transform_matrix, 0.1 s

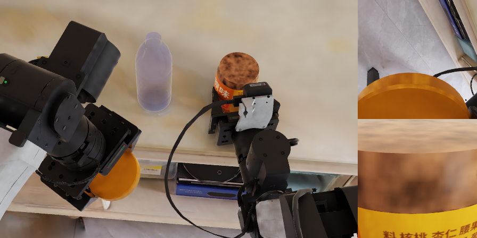R 495 -148 39, 99 16 -2, 16 -99 1, 73. L 283 57 165, 14 -23 -96, 77 -58 25, 73. Camera 13 -14 751, 51 -4 -86, -1 -100 4
right matrix: 0.022 0.159 0.987 0.495 0.011 -0.987 0.159 -0.148 1.000 0.007 -0.024 0.039; gripper: 0.073
left matrix: 0.621 0.772 0.137 0.283 0.777 -0.584 -0.234 0.057 -0.101 0.252 -0.963 0.165; gripper: 0.073

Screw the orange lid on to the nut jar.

right matrix: 0.022 0.157 0.987 0.495 0.008 -0.988 0.157 -0.149 1.000 0.005 -0.023 0.048; gripper: 0.033
left matrix: 0.621 0.772 0.137 0.283 0.777 -0.584 -0.234 0.057 -0.101 0.252 -0.963 0.164; gripper: 0.066
